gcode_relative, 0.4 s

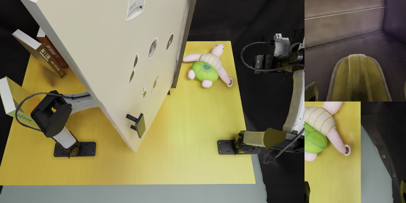R 278 -440 306, 48 2 -88, 1 -100 -2, 98. L 382 87 186, 90 -38 -23, -39 -92 -1, 89. Camera -154 16 1014, 37 0 -93, -1 -100 -1

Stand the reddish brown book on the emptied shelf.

T2 G91 G1 X-0.6 Y0.3 Z-0.2 A0.1 B-0.3 C0.0 S98.2
